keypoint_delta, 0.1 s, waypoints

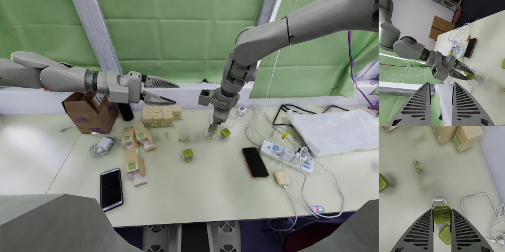R 118 543 484, -8 98 17, 33 -14 93, 40. L -54 334 459, 94 29 18, -23 92 -31, 53. Base. Head 0 48. Camera 619, 1 74 67, 100 -1 0

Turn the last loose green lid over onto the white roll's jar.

R492510497495497517492494506 L500501500500502498502494501 B500500500 E500499
